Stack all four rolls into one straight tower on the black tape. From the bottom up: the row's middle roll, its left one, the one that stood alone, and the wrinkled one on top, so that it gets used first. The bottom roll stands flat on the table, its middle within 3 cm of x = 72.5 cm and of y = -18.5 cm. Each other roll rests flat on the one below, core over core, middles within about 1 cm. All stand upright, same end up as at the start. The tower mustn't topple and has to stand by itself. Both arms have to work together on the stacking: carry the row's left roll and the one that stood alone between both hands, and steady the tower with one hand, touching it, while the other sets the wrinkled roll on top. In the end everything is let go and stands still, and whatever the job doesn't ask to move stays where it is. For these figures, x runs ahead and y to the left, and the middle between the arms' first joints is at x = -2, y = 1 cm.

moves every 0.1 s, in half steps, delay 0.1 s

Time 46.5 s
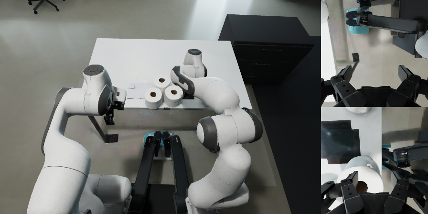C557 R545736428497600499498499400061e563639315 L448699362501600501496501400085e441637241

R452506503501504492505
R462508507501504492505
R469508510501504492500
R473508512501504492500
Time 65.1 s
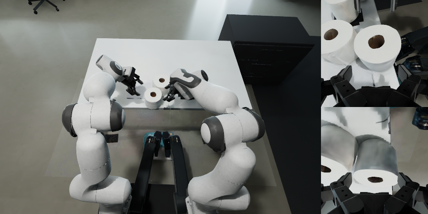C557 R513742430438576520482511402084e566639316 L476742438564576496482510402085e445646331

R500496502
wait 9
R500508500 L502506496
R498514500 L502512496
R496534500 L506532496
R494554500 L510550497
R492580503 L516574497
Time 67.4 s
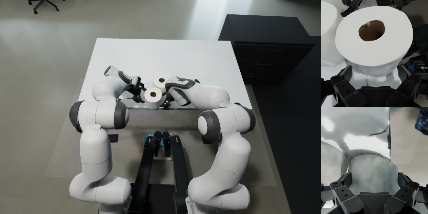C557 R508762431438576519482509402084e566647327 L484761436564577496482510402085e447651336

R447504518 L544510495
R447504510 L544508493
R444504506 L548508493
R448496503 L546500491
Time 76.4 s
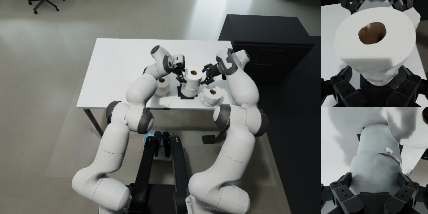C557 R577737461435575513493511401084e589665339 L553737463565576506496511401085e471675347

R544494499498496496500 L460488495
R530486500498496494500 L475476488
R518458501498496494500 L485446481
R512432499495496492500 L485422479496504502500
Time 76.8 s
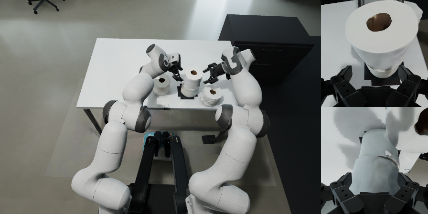C557 R582734461434574513494512401084e591666339 L547735465565575508498512401085e468673348

R500404498495500492500 L471398482496504504500
R490388495495504490500 L453382485496504504500
R463404488495510486500 L431402493497506508500
R441424482495516484500 L414428498499506512500
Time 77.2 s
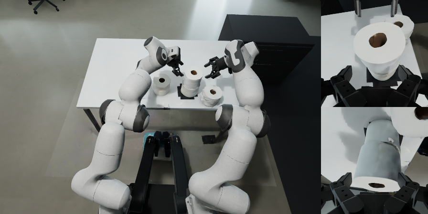C557 R581720462433573514494514401084e591664338 L545719464567574507496513401085e466668346

R434452476495518484500 L420462499499506514500
R426482469495524482500 L416492502501508516500
R421502459495530480500 L416508500503512518500
R419512451497534480500 L412514500507514518500
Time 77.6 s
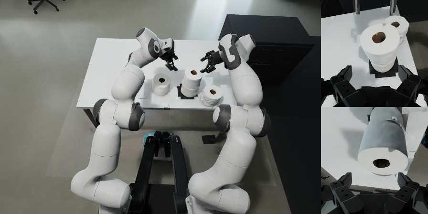C557 R571710463438575520486515402084e585656333 L534710465566575507494515401085e461664345

R414514444497536480500 L404516500507516518500
R414512438497536480500 L400514497507516518500
R414510438499536480500 L397514493507518520500
R444508446497528484500 L421512489505514516500
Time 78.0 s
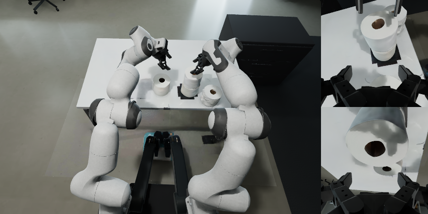C557 R556711461446579530471517406084e576645324 L523710467563577507487519403085e458663345

R446512447499528482500 L423514489505514516500
R447514451499530482500 L419518487505514518500
R439516456501532480500 L411520488505516518500
R429528459501532482500 L405536494503516518500
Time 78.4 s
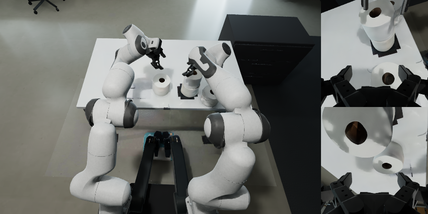C557 R546712457455581538459519411084e570640317 L513711469560579508481524405085e455663345

R425540461501530482500 L404548498503516516500
R442540466501524486500 L418552499501514516500
R458556477499518488500 L432570504501514514500
R473566486499516490500 L445586512499514512500
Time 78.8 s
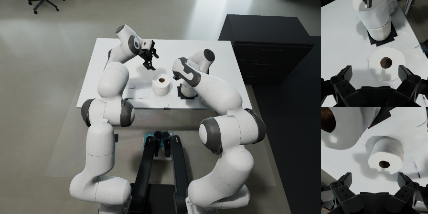C557 R533717454465583544449522417084e565638314 L501714470558581507475526407085e451663346

R482574495499514492500 L453598517499514510500
R482580505501512492500 L459604519497512510500
R483580511501510492500 L467596522499510508500
R483574513502508494500 L473582522499508508500
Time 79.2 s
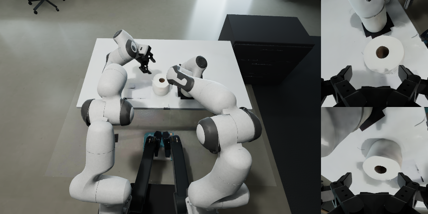C557 R529727453468583545444522420084e563639316 L495726471557582504471525408085e449666348

R487558513502506494500 L479564521501508508500
R491546511502504494500 L485552519500506506500
R493534511502502494500 L489544515502506506500
R495526508 L491540513502504506500
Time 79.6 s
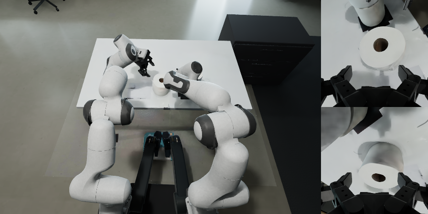C557 R527736454470584546443523421084e561642320 L493734473556583503469524408085e449671351

R495522510 L493536511502504506500
R493522511 L493536509500504506500
R493518511 L493532509500504506500
R493518513 L493534509500504506500
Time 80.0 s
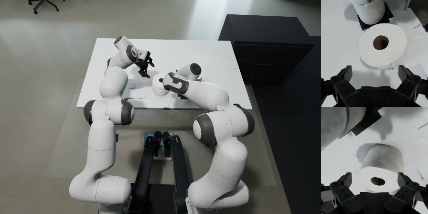C557 R526739454470584546442522421084e561643322 L493737473556583503468525408085e449673352

R491518513 L495534508500504506500
R493516513 L495530508500504506500
R493510513 L493526509502504506500
R493506513 L493522509502504506500
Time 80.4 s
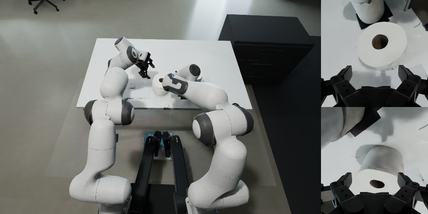C557 R526741454471584546442522422084e561644323 L494739473556583502468524408085e449674352

R493502513 L491520509502502506500
R493502513 L492518507500502506500
R493502511 L492520507500504506500
R495504508 L492518505500504506500
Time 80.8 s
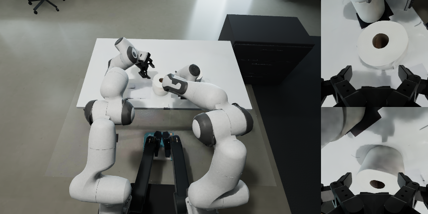C557 R526742455471584546443523421084e561644323 L493740473556583503468525409085e449674353

R496504506 L494512506
R500502504 L496506504
hold
R504498502 L498496500
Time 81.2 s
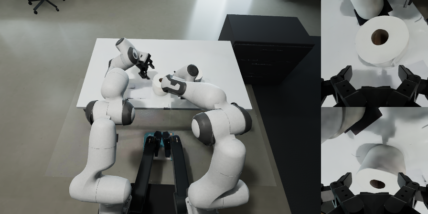C557 R525742456472584547443525422084e560645324 L493743474554584502466524409085e449676354

R504498500 L500496496
L500496494
L502498494
L500500494
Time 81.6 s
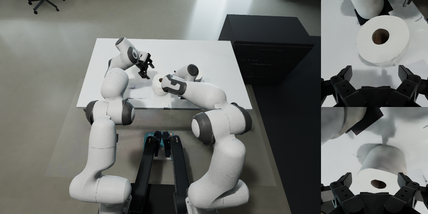C557 R525742456472584547443525422084e560645324 L493742475554584502466525409085e449677354

L500500496
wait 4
R500506498 L500506498
R500512498 L502512498
R498530498 L506530498
R496548498 L508548497
R494570498 L514570497
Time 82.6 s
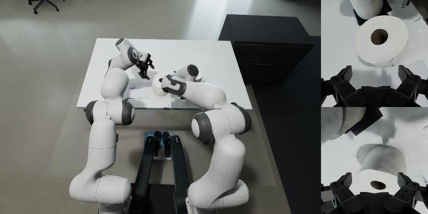C557 R525743456472584546443524422084e560646325 L493743474554584501465524409085e449677354

R492584501 L516586501
R486586503 L520588501
R482580505 L524582498
R475558510 L530562494
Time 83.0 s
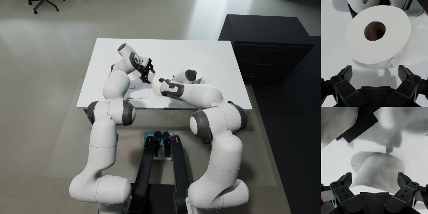C557 R525755456474585546442524422084e559650329 L495754473554584500465522409085e450679355

R469538518 L535544490
R462518527 L539524485
R456506533 L543512481
R460500535 L539502479
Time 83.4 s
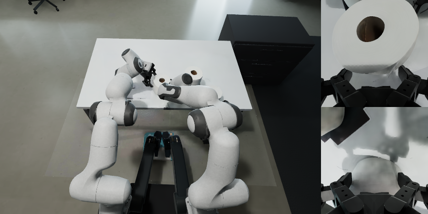C557 R521762457473585546442524422084e558654333 L499762472554584500465523409085e452681355

R456500533 L540498473
R452498529 L544496467
R450496525 L548496463
R453488521 L546488463
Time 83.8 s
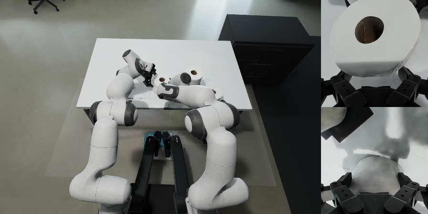C557 R521762459475585546442525422084e556655334 L499762473553585504467525409085e452680355

R455482519502498506500 L546480463496504496500
R459464517502498506500 L542464465496504496500
R463448514502498506500 L538448469496504496500
R465442512502498506500 L536446468496504496500
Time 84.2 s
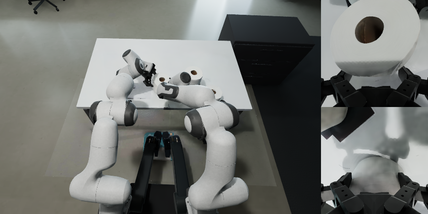C557 R521762460475585546442525422084e556655334 L499761473553585505467526409085e452678354

R466440506502498506500 L534448468494504496500
R466450502502498506500 L534464464492504497500
R464460502502496504500 L532480464492502497500
R466468500 L532490464490502497500
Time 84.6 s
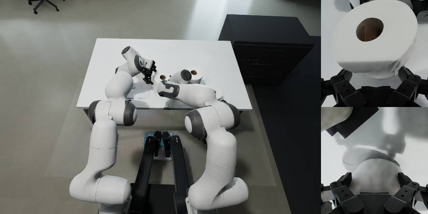C557 R521758461475585546442525423084e556654333 L499755474553585506467527410085e452676353

R466472500 L532496464490502497500
R466472500 L532496464490502497500
R466472502 L534496466492502499500
R466472502 L534496466492502499500
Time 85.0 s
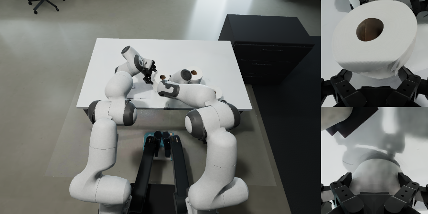C557 R521757460475585546442524422084e556654333 L499754473553584506467527410085e452676353

R466470502 L534496466492502499500
R466460502 L534486466492502499500
R466448500502496504500 L534474464492502499500
R464414498502496504500 L531446460492500499500
R464386494502496504500 L529420458492500499500
R461350491502494506500 L527388454490498499500
R459326487502492506500 L525368448490498499500
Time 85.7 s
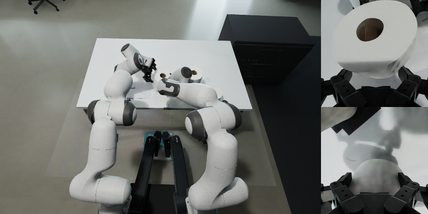C557 R521751460475585546442524422084e556651330 L499748473553584506467527410085e452673352

R459358489502492506500 L525400450490498499500
R463356488504490506500 L531398450492494499500
R469356490504486504500 L535398448492490499500
R479348489502478504500 L544388443492484499500
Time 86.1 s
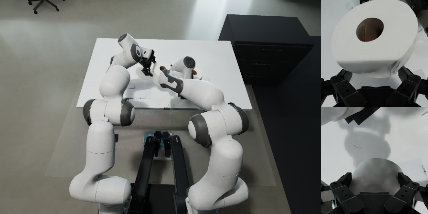C557 R520732459473585545444524421084e557644322 L499729471553584508470527409085e451665348

R489338489502472504500 L552372438492478499500
R513346489504466504500 L576376435492472497500
R529360488504462506500 L594388434492470499500
R543398489505462508500 L608424439492470499500
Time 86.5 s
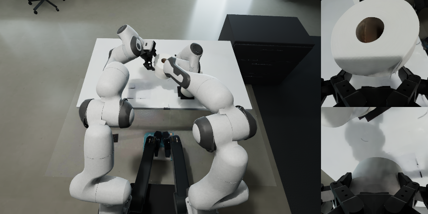C557 R525712458471586541452524416084e560640317 L502711468553584512480527406085e452657342

R548430493503464510500 L617454446494474498500
R544454497505468512500 L613476454496476498500
R540468499505470512500 L612492461496478498500
R536474502505470514500 L610496467496480498500
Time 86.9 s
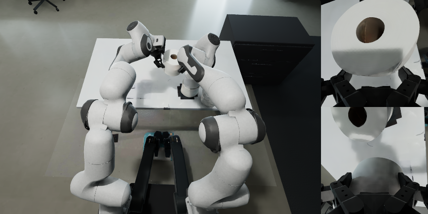C557 R541703456467587537464524410084e565638314 L516702464551584518492525404085e457652336

R536476504505472514500 L612496469498480498500
R509476507505476514500 L585496476500484498500
R511482511505476514500 L587498480500486498500
R513486513505476514500 L591500486500484498500
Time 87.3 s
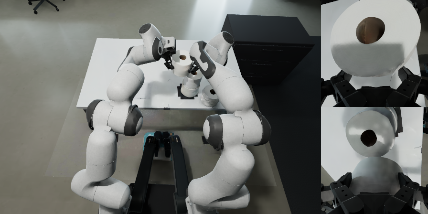C557 R554702455464587534471524407084e569639315 L529702461549585521499524403085e462652334

R527488516505474514500 L605502487500484496500
R513488517505478514500 L594502492500486496500
R515490519505480516500 L594506496502488496500
R507490520505480516500 L588506500502488496500
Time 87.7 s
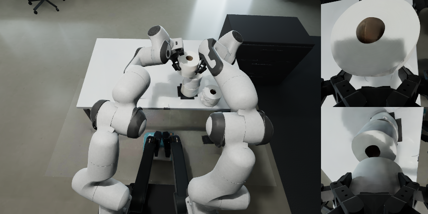C557 R564703455463588531477523406084e573640317 L539702459547585523505524403085e465652333

R505488522507480516500 L584506502502490496500
R501486520507482516500 L580504503502490496500
R489484519507484516500 L571502505502492496500
R483484519507484516500 L562502504502492496500
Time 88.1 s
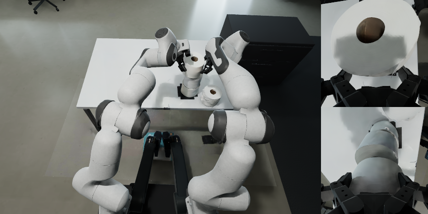C557 R572704456461588529481522405084e575642320 L547704459546585525509523403085e469654334

R475484518507486516500 L556504504502494496500
R473484516507486516500 L554504504502494496500
R473486516507486516500 L552504503502494498500
R473486514507486516500 L554504502502494498500
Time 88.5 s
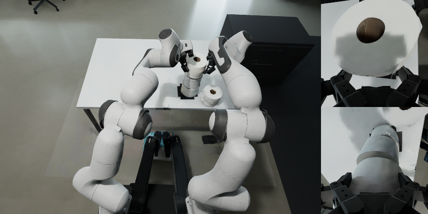C557 R576705457461588528482522404084e577643321 L550705459546585525511523403085e471656335

R469484514507486516500 L550502503504494496500
R465484512507486516500 L546504501504496496500
R461486511507486516500 L540506501504496496500
R457484511507488516500 L536504502502496496500
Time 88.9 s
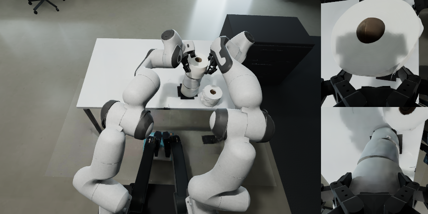C557 R578707457460588527483522404084e578644322 L553706459545585526512523403085e472658335

R455482511507488516500 L536500502502496496500
R455478511507488516500 L534498502504496496500
R455478511507488516500 L534496500504496496500
R454476509507488516500 L534496500504496496500
R454478509507488516500 L534496500502496496500
R453478509507488516500 L534498500
R453478509507488516500 L534498500
R453480509507488516500 L532500500
R451482511507488516500 L530500502
R447486514507488516500 L528506504
R443490516507488516500 L524510506
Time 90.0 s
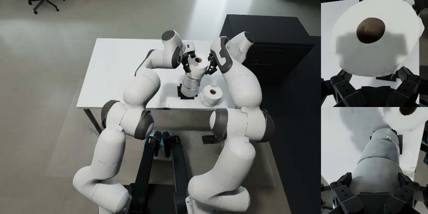C557 R578707457460588527483522404084e578645323 L553707459545585526512523403085e472658335

R443496518507488516500 L525516508504496496500
R443500518507488514500 L525520508504496496500
R445498516509488513500 L524516506504498496500
R445498514509488513500 L526516504504498496500
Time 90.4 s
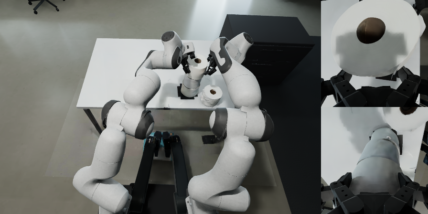C557 R578710458460588526484522404084e578645324 L552709460545586526512523403085e472659336

R447498512509490513500 L526514502504498494500
R447498510509490515500 L526516502504498494500
R447496510509490515500 L526512500504498494500
R446498508507490516500 L528512498504498494500
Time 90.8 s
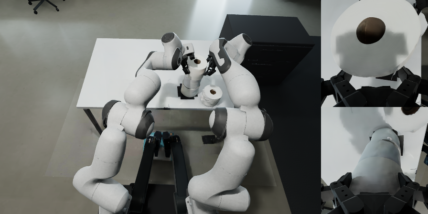C557 R578711458460588526484522404084e578646325 L552711461544586526513523403085e473659336

R446500508507490514500 L528514498504500494500
R448498507507490514500 L528512498504500494500
R448498507507490514500 L528512498504500494500
R448496507507490514500 L530510498504500494500
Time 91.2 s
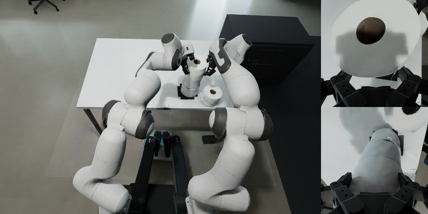C557 R577712459459588526484522404084e578646325 L552712461544586526513523404085e473659336

R448496507509490513500 L530510498504500494500
R448496507509490513500 L530510498504500494500
R448496507507490514500 L530508498504500494500
R448496507507490514500 L530508498504500494500
R448496507507490514500 L530508498504500494500
R460496507507490514500 L520508499504500494500
R470498506507490514500 L512506499504500494500
R498498504507490514500 L492504499504500494500
R524498502507490514500 L470500498504500494500
R534498500507492514500 L464498498504500494500
R538496501507492514500 L460494495502500494500
R524490502507490510500 L471488490501500490500
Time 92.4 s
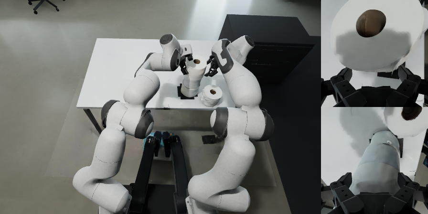C557 R582713458458587526485522404084e579647325 L549713462544586527513524404085e472659336

R510488505508486505500 L485486487501502488500
R504486504510476499500 L497488488503506482500
R506488502510468493500 L503490490503510478500
R518490495509460483500 L506490494504514474500
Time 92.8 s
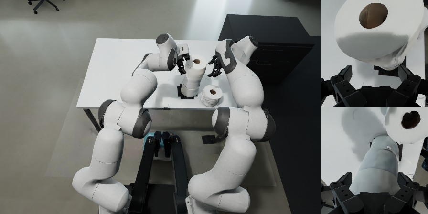C557 R585713457458587526490524403084e581647325 L547712462547584527511525404085e469657336

R528494494511454477500 L504490496506516470500
R534494492510452473495 L502490500506518468500
R534494492510450473495 L502492500506518468500
R533496490510448471494 L504492504506518468500
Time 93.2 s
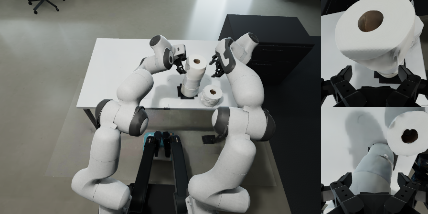C557 R590713455465591521511527404082e581648326 L548712462559577523505526403085e466657338

R531496490510448471500 L508494505506518468500
R531498488510448471500 L510496505506518470500
R529500484508448471500 L511500507506518470500
R528508472508448471500 L511500507504514474500
